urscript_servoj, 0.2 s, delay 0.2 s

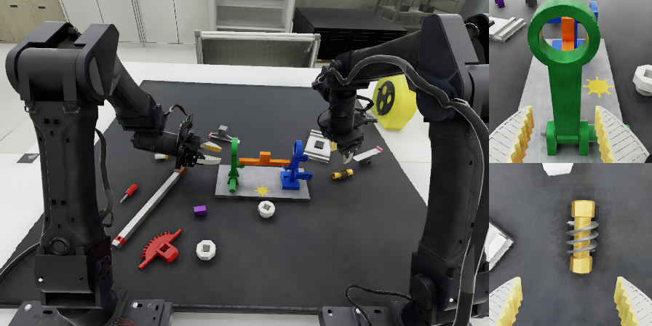R joints 13 119 90 -59 15 80, 405 -228 87, 10 -25 -96, -93 -36 0, 52. L joints 4 123 68 -33 75 89, 360 107 101, 3 -96 -26, -100 -2 -1, 35. Camera -155 38 522, 76 -1 -65, 2 -100 4
servoj([0.2244, 2.0847, 1.5761, -1.0238, 0.2602, 1.3997]) # right
rq_move(106) # right
servoj([0.0628, 2.1494, 1.1868, -0.5768, 1.3023, 1.5482]) # left
rq_move(153) # left

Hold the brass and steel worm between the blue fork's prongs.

servoj([0.2016, 2.1299, 1.5407, -0.9880, 0.2523, 1.4071]) # right
rq_move(104) # right
rq_move(150) # left
